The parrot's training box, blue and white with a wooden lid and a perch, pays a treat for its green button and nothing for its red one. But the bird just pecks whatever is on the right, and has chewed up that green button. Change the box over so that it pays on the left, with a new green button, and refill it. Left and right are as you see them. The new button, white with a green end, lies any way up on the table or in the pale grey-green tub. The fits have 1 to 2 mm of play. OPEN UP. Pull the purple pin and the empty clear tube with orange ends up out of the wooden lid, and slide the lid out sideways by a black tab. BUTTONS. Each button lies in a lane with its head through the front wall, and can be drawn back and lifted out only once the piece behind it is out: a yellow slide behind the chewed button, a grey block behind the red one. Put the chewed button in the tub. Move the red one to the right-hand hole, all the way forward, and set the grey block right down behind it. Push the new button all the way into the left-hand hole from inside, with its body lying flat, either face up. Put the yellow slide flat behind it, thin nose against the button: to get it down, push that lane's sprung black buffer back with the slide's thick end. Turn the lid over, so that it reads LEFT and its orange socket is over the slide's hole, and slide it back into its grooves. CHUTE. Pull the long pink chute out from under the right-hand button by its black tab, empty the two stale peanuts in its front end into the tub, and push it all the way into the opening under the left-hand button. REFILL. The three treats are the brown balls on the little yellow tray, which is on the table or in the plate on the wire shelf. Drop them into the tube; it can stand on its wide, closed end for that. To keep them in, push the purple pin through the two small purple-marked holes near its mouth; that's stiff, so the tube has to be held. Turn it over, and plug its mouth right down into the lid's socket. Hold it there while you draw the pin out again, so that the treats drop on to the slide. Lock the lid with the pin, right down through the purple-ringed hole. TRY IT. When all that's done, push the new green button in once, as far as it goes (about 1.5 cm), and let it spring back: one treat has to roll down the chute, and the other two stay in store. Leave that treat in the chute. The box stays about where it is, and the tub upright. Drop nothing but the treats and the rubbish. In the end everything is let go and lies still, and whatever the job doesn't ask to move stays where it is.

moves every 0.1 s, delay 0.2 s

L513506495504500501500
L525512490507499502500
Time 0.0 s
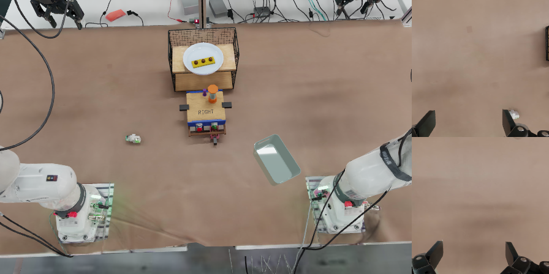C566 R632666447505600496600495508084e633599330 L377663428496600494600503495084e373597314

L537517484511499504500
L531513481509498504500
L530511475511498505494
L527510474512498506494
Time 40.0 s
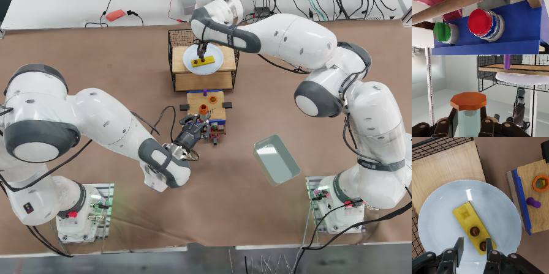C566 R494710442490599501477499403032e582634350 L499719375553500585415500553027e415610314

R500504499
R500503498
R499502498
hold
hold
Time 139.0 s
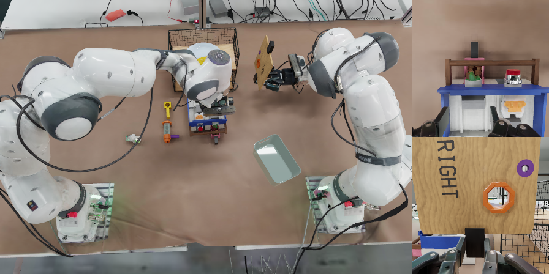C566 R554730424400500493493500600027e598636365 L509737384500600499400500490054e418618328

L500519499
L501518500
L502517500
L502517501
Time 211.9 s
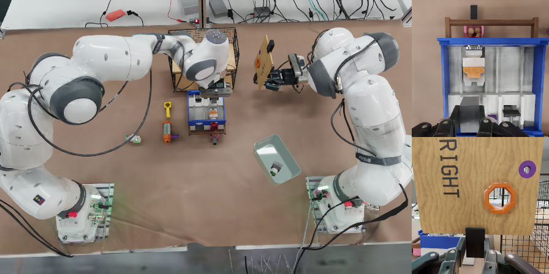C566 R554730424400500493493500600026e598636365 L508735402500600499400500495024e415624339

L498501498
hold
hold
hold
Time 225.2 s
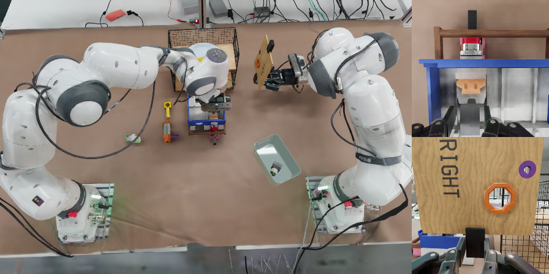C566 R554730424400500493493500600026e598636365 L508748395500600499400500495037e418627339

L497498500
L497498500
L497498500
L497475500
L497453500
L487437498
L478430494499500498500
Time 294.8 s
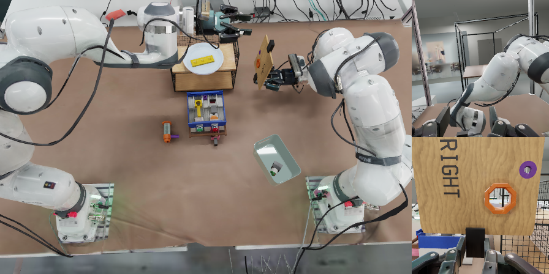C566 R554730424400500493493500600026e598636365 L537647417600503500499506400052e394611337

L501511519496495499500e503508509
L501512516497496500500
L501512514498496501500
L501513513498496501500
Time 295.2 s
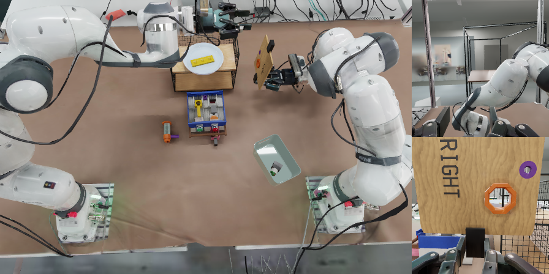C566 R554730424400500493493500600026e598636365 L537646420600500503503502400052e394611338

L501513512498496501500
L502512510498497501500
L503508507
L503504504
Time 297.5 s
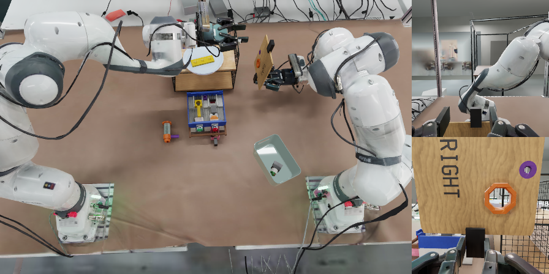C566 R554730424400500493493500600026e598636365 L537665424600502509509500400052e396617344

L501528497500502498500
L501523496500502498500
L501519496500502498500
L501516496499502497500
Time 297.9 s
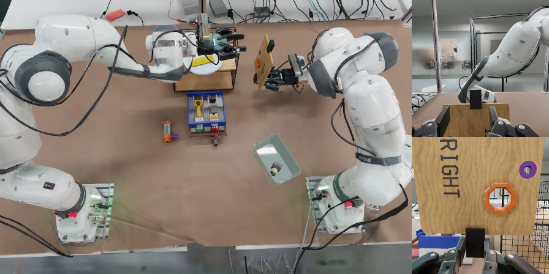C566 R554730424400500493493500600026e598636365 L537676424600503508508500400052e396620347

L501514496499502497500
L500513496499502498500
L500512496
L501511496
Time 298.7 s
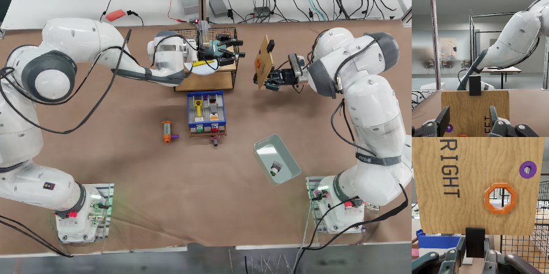C566 R554730424400500493493500600026e598636365 L537683424600503508508500400052e397623350

L501502496
L501502496
L501502496
L500502496
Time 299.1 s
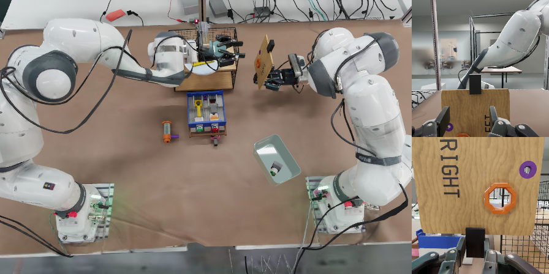C566 R554730424400500493493500600026e598636365 L537684424600502508508500400052e397624350

L499502498
L499501499
hold
L498499500
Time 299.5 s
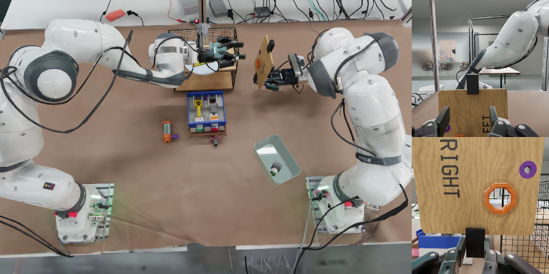C566 R554730424400500493493500600026e598636365 L537684423600500507507500400052e397624351

L498499500
L498499500
hold
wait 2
L500499499
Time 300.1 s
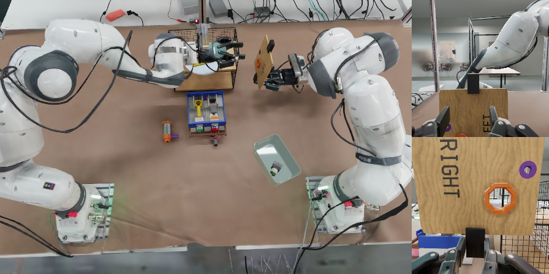C566 R554730424400500493493500600026e598636365 L537685423600500507507500400052e397624351

L500498499
hold
L510491500
L519483500499499501500
L528478502
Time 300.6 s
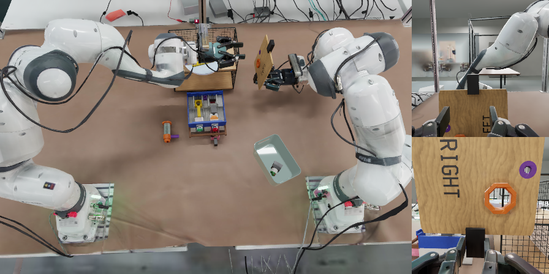C566 R554730424400500493493500600026e598636365 L537684423600500507507500400052e397624351

L535475505498497502500
L535482507497498502500
L532490508497498502500
L527498509497498501500
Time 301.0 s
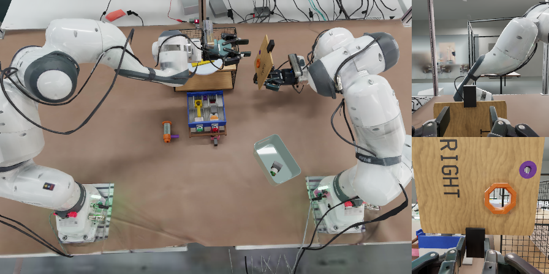C566 R554730424400500493493500600026e598636365 L542678422600499507507501400052e399624350

L520504512497498501500
L518507513497499501500
L517506513497499501500
L518505512497499502500
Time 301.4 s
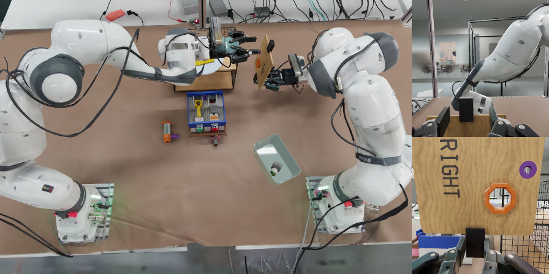C566 R554730424400500493493500600026e598636365 L548675421600499508508500400052e402626350

L519505510498499502500
L520505509498499502500
L517505508
L514505509498500503500
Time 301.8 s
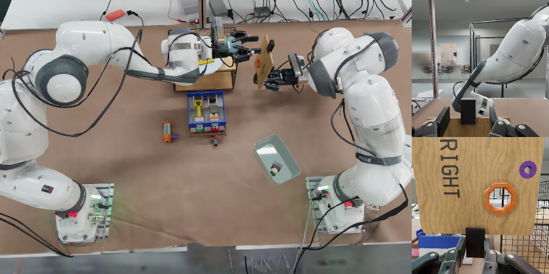C566 R554730424400500493493500600026e598636365 L551675422600498508508499400052e404628351

L511506509498500503500
L509506509499500503500
L508506508499500503500
L508506508499500503500
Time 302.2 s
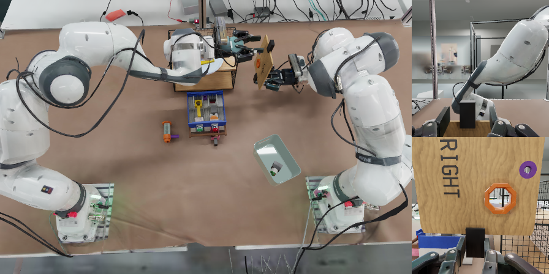C566 R554730424400500493493500600026e598636365 L552675423600498509509499400052e405629351

L508505506
L507502505499500501460
L504499504499500500460
L501498503500500500460
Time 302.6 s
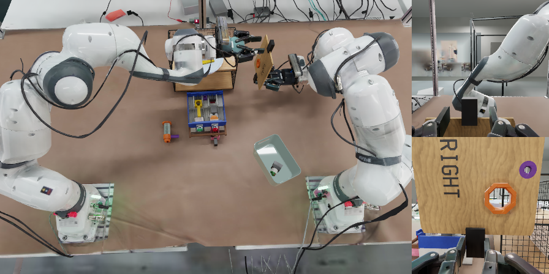C566 R554730424400500493493500600026e598636365 L554677424600500509509498400052e407630351

L499498502500500500465
L498498500500500500480
L498499499500500500489
L498500498
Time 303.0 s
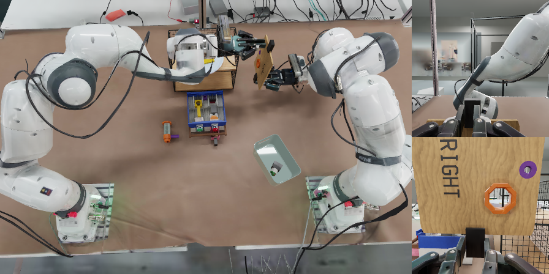C566 R554730424400500493493500600026e598636365 L555677425600500509509498400006e408632351

L498500498
L498500498
L498500498
L498500498
L498500498
L498500498
L498500498
L498500498
L498500498
L498499498
L498499499
L498498499
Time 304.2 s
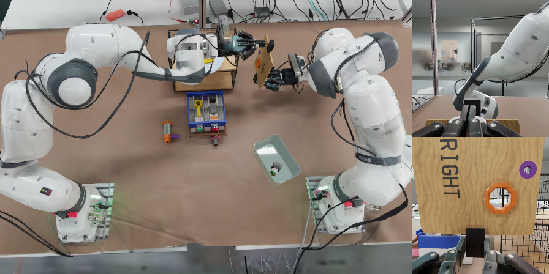C566 R554730424400500493493500600026e598636365 L555677425600501509509498400001e408632351

L498498499
L499497499
L499497498
L500497498
L500498499
hold
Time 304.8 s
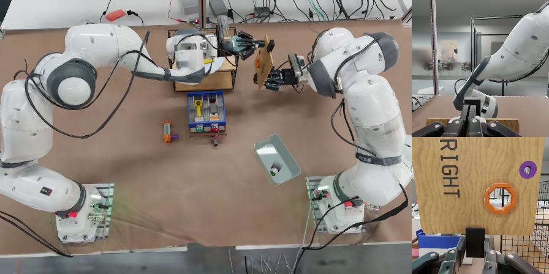C566 R554730424400500493493500600026e598636365 L554677425600501509509498400001e408632351

hold
hold
hold
L500500501500500500540
L500500500500500500540
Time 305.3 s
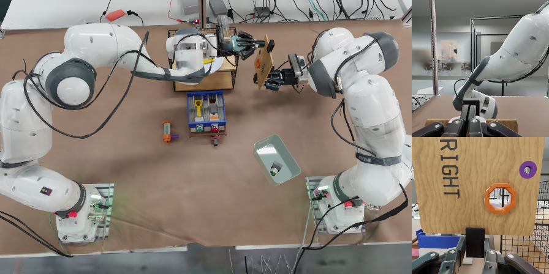C566 R554730424400500493493500600026e598636365 L554677424600501509509498400001e407631351

L500500500500500500540
L500500500500500500539
L500500500500500500526
L500500500500500500514
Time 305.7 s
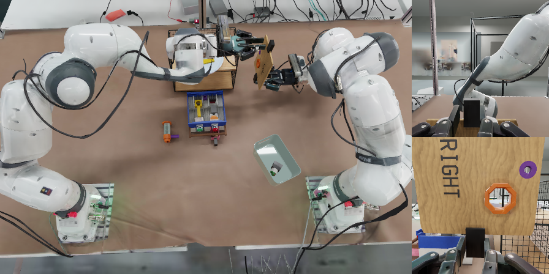C566 R554730424400500493493500600026e598636365 L554677425600501509509498400032e407631351

hold
hold
hold
hold
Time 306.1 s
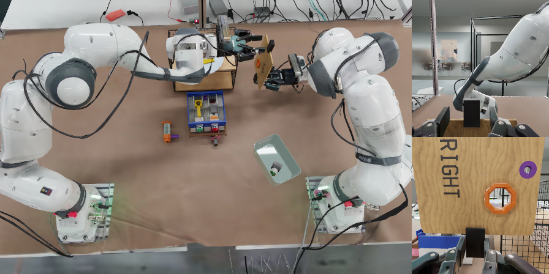C566 R554730424400500493493500600026e598636365 L554677425600501509509498400052e408631351

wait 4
L502501500500500502500
L503502500500500505500
L507504500500501509500
L511506500500501512500
L515504501500501510500
L517502503500500507500
L517502505501500504500
L517504507500500503500
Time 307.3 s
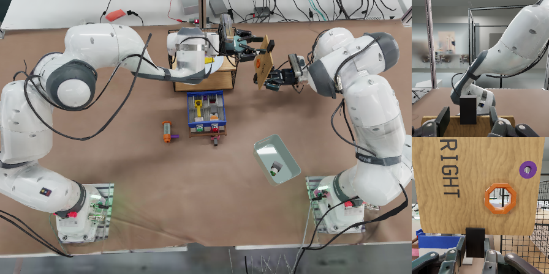C566 R554730424400500493493500600026e598636365 L556678423599508507507499400052e409631350

L517505509
L518506510
L517507510
L515508510
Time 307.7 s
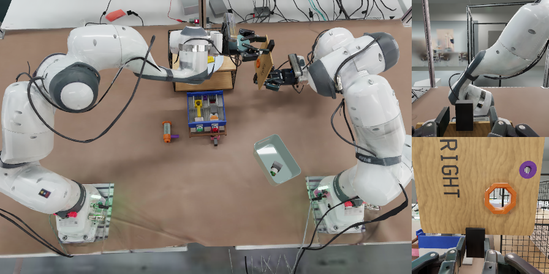C566 R554730424400500493493500600026e598636365 L558677422599510506506499400052e411631349

L513509510
L512508510
L510504510
L508498511
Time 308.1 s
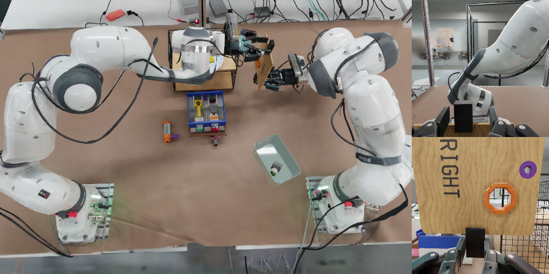C566 R554730424400500493493500600026e598636365 L560679422599511506506499400052e413633349

L504491510
L501488508501498499460
L499490504501499499460
L499494500501500500460
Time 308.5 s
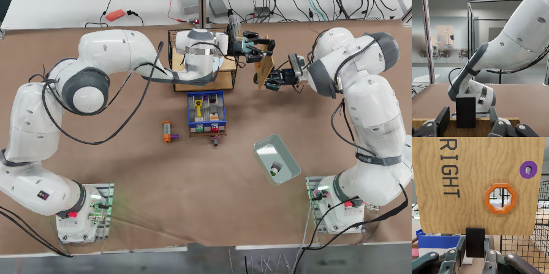C566 R554730424400500493493500600026e598636365 L562681424599512507507498400052e415636349

L498498497500500500464
L498500497500500500475
L498500497500500500475
L498500497500500500475
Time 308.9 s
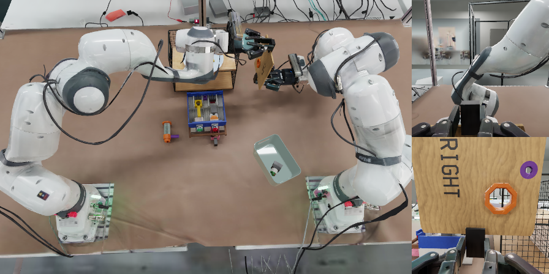C566 R554730424400500493493500600027e598636365 L562679426599511508508499400026e415636349

L498500497
L498500497
L498500497
L498500497
L498500497
L498500497
L498500497
L498500497
L498500498
L499500498
hold
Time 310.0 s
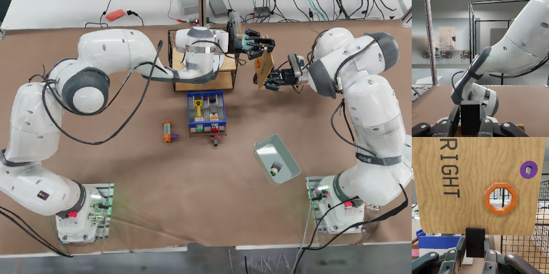C566 R554730424400500493493500600026e598636365 L562679425599512508508499400026e415636349

hold
hold
hold
hold
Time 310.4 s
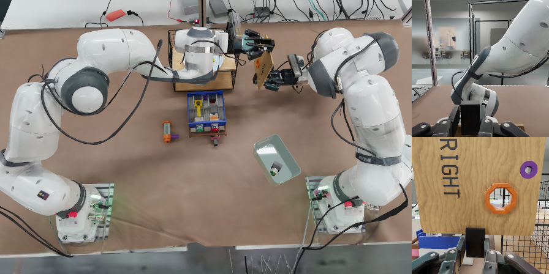C566 R554730424400499493493500600026e598636365 L562679425599512508508499400026e415636349

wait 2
R502500501500500500526
R501500501500500500526
R501500501500500500526
R501500500500500500519
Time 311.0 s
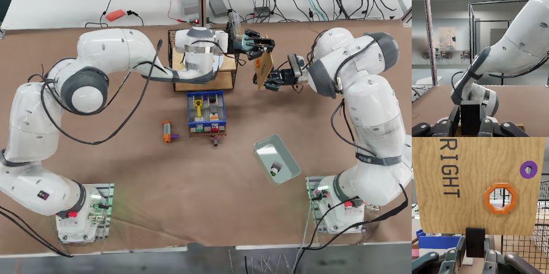C566 R554730424400500493493500600030e598636365 L562679425599512508508499400026e415636349

R499501499499500500506 L499494504
R497501497 L499493506
R497501497 L499493506
R497501497 L500495504
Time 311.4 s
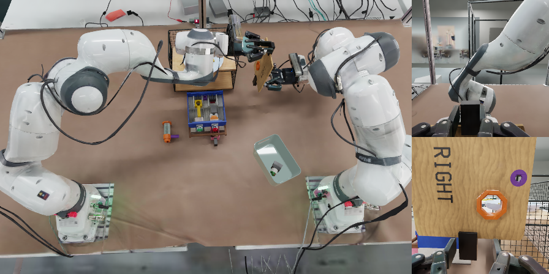C566 R555730425400500493493499600052e599636365 L562680424599512507508498400026e415635349

R497501497 L501497503
R498501498 L502499502
R499501498 L502500501
L502500502
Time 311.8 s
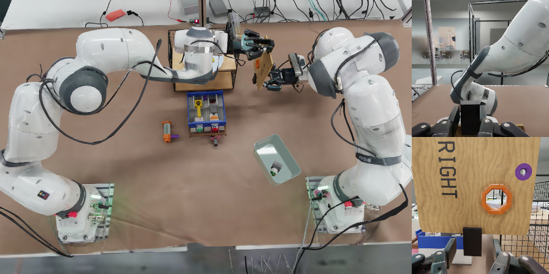C566 R554730424400500493493500600052e598636365 L561679425599512508508499400026e414635349

L502500502
L502500502
L502501502
L502501501
L502502501
L502502501
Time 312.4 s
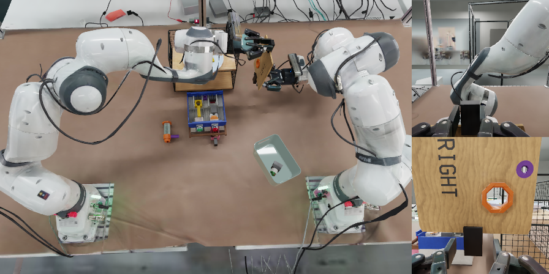C566 R554730424400500493493501600052e598636365 L561678425599511508508499400026e414635349

L502502501
L502502501
L502502501
L502502500
L491491496498504504490
L480481492496508507490
L470473489496511511490
L458474485496511513490
L448481480496511516490
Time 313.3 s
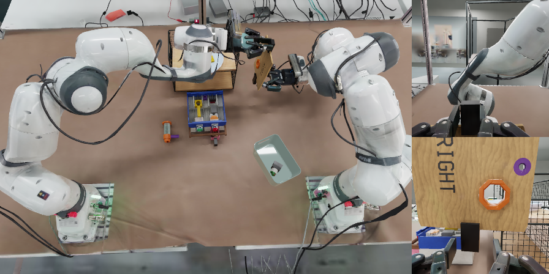C566 R554730424400500493493501600052e598636365 L561676424599513503504496400026e414634349

Re492504498 L441491474496511518490
Re491505498 L450501476497508515490
L448506475497507516490
L446509473497506517490
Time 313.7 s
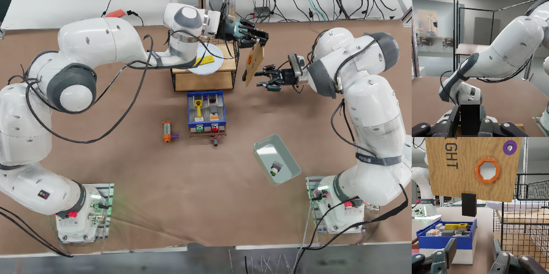C566 R554730424400500493493501600052e598636364 L552668422597523491493491401026e409626346

L441509471497507519490
R501502501 L450507477499505516490
R502503502e490510501 L447506477499504517490
R501504501e489511500 L444507476499504518490
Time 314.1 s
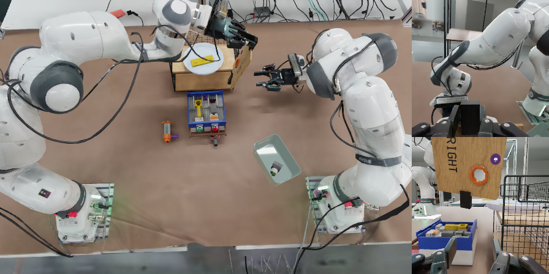C566 R554729424400500493493500600052e597636363 L541668417593533484488485402026e404619342

R500505500 L440508473499504520490
R498504499 L449507478500503516490
R498502500 L447507478500502517490
R499498502 L444508476501502518490
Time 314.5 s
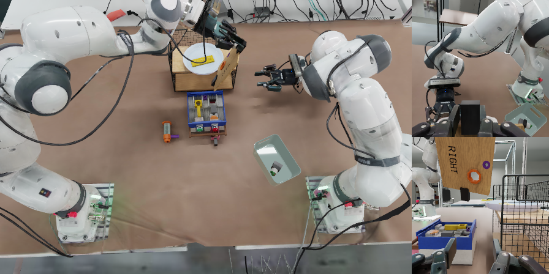C566 R554730424400500494494501600052e594638363 L531668413587545479486482403026e400613337

R501497503 L439509474501502520490
R501497503e493505499 L449507478501501516490
R500498502e491506498 L447509478501501516490
L444513477502501518490
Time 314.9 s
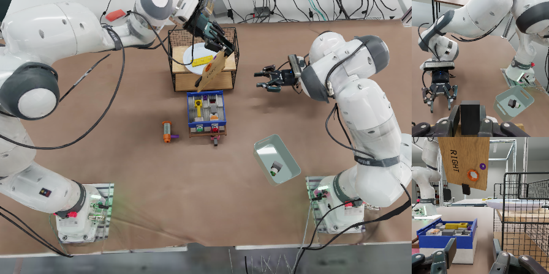C566 R554730424400500493493501600052e593639363 L520668409579557476486479403026e396609332

R499504499 L438516475502501520490
R499504499 L449513479502500516490
L449516479503499516490
Re492507498 L447522479504499518490
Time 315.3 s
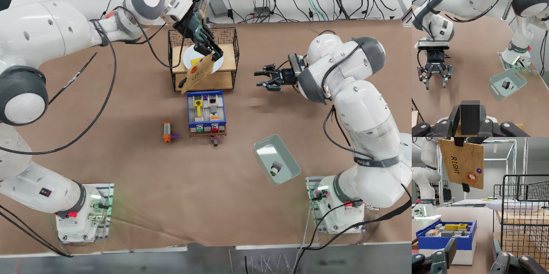C566 R554730424400500493493500600052e592640363 L510670405570567475488477403026e393605327

R501499501e491507498 L442529477504499520490
L452523480503499516490
L455527481504499516490
L456533482505499517490
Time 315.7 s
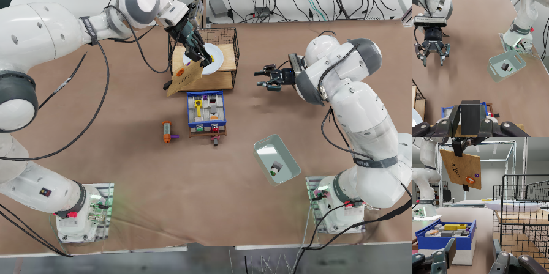C566 R554730424400499493493500600052e590641362 L500675401559577476491477403026e391602322

L454540482506499519490
R501498501e492505497 L464532484505499515490
R501498501e491507497 L469535486506499515490
L472539488507498516490
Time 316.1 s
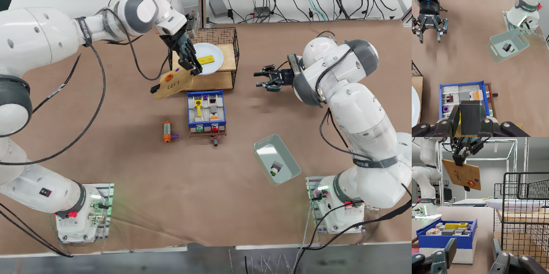C566 R554730424400500493493500600052e589642362 L491683398548585478495477403026e390601319

R500503497 L472546489509498518490
R500502498 L477536490507499513490
L481538492507499513490
R502498500e493505497 L481542495508499515490
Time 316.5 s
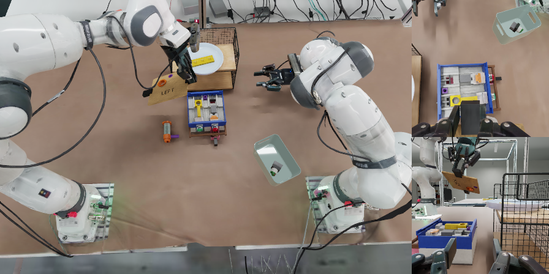C566 R554730424400500493493501600052e587644361 L486694395535592481499480402026e391600319

R501498500e491506497 L482550497509499517490
R501499499 L487540496507499513490
R500502498 L489543496507499513490
R499501498 L487545497508499514490
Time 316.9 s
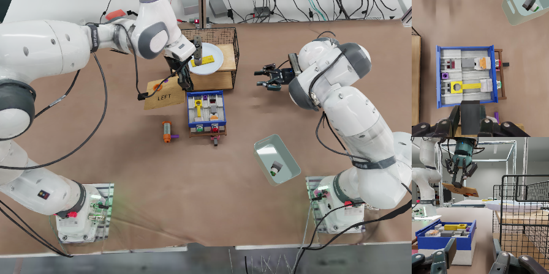C566 R554730424400499493493500600052e586645361 L483704394523596486503485401026e392601319

L485550498510499516490
Re493506497 L488538497508500512490
R501498501e492508497 L489539497507501510490
L487537499507501510490
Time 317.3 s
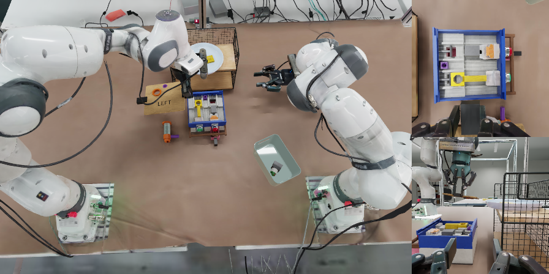C566 R554730424400500493493500600052e584646360 L482716393510599492507491401026e396604322

R500503499 L485536501507500510490
R499503499 L486533500506500509490
L489529499505501506490
Re493507498 L490524500504502503490
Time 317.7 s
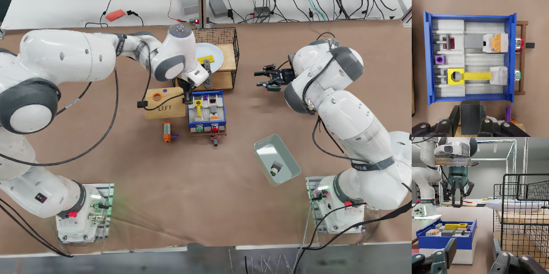C566 R554730424400500493493501600052e582648359 L481726393501600496509496400026e400606325

R500498501e493508497 L490519501503502502490
L489516501503502502490
R500502499 L488514500503502502490
L489513499503502502490
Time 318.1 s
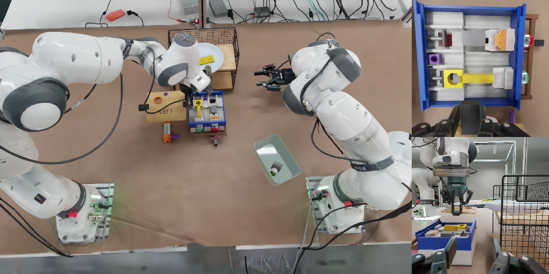C566 R554730424400499493493500600052e581649359 L481733393498600497509497400026e403609328

L490513498503502502490
Re494507498 L490514498503502502490
R501498501e493507497 L490512498503502502490
L489509498503502502490
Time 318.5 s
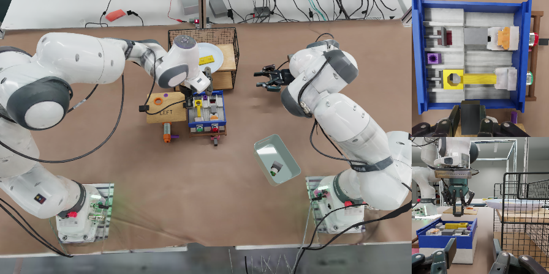C566 R554730424400500493493500600052e580650359 L481735393498600497510497400026e403610329

R500503498 L489506498503502502490
R499502499 L489504498503502502490
L489503498503502501490
L490503498503502501490
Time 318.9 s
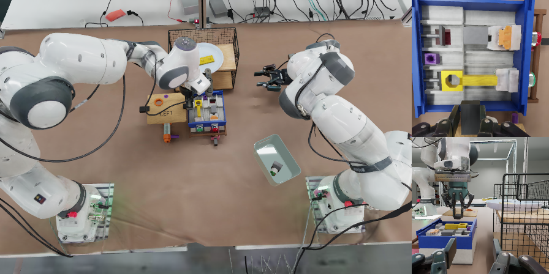C566 R554730424400500493493501600052e579652358 L481737393498600497510497401026e404610330

L490503497503502501490
L492500497
L494497497
L496494498
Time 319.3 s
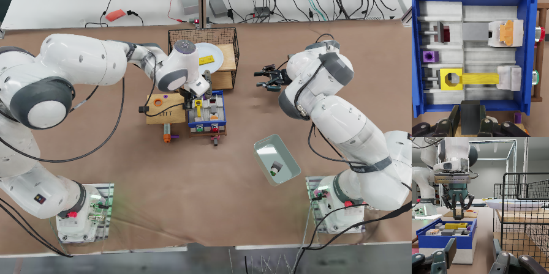C566 R554730424400500493493500600052e579652358 L479739393497600499508499400026e404610329

L497493499
L498495499
L499498500
L499501500
